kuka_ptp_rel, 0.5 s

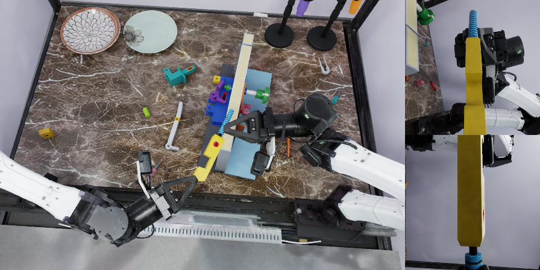R joints 49 64 31 37 -53 -99, 130 -79 293, -14 99 4, -18 -7 98, 11. L joints -110 84 46 34 -59 -74, 7 -4 278, 62 -78 -3, -23 -23 95, 16. Camera -156 -26 926, 39 1 -92, 6 -100 2

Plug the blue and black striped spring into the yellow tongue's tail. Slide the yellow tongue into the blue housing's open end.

R: PTP_REL {A1 1.95, A2 -0.35, A3 -0.35, A4 -0.11, A5 1.65, A6 -0.25}
R: GRIP(0.0)
L: GRIP(0.0)
